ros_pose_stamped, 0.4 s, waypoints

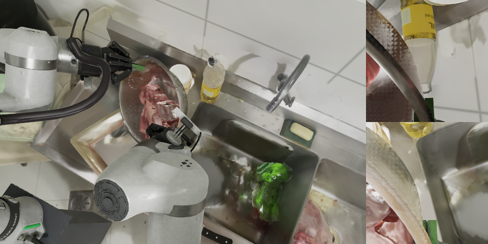R 410 29 504, 62 0 -78, -27 -94 -22, 4. L 546 214 534, 50 -74 -46, 84 53 6, 4. Camera 219 -83 1176, 33 16 -93, 43 -90 0
right_pose: {position: {x: 0.4098, y: 0.0294, z: 0.5044}, orientation: {x: -0.929, y: 0.164, z: -0.325, w: 0.059}}
right_gripper: {position: 0.0041}
left_pose: {position: {x: 0.5456, y: 0.2145, z: 0.5337}, orientation: {x: 0.428, y: 0.740, z: -0.227, w: 0.466}}
left_gripper: {position: 0.0041}

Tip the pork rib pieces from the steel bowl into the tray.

right_pose: {position: {x: 0.3775, y: 0.0472, z: 0.5187}, orientation: {x: -0.879, y: 0.129, z: -0.459, w: 0.019}}
right_gripper: {position: 0.0000}
left_pose: {position: {x: 0.5095, y: 0.2350, z: 0.5597}, orientation: {x: 0.417, y: 0.646, z: -0.225, w: 0.598}}
left_gripper: {position: 0.0004}
